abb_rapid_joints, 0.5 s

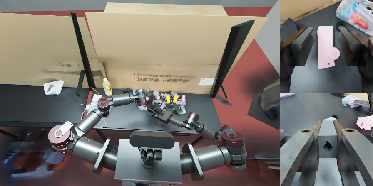R joints 131 -66 -129 -111 34 61 18, 382 -26 97, 53 69 -49, 80 -61 1, 0. L joints 8 104 3 -39 -62 58 -53, 560 -14 49, 47 -22 -86, -43 -90 -1, 34. Camera -153 43 1222, 52 2 -85, 6 -100 2
T_ROB_R: MoveAbsJ [131.1,-66.4,-128.9,-110.9,33.6,61.1,18.2], vmax, fine, tool0;
T_ROB_R: g_MoveTo 0.0;
T_ROB_L: MoveAbsJ [8.2,103.8,3.2,-39.1,-62.5,58.2,-52.6], vmax, fine, tool0;
T_ROB_L: g_MoveTo 34.2;

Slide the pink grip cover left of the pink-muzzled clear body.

T_ROB_R: MoveAbsJ [129.7,-65.8,-129.5,-110.9,32.1,57.8,18.5], vmax, fine, tool0;
T_ROB_L: MoveAbsJ [6.9,89.6,-0.6,-57.0,-61.0,62.0,-52.5], vmax, fine, tool0;
T_ROB_L: g_MoveTo 35.7;
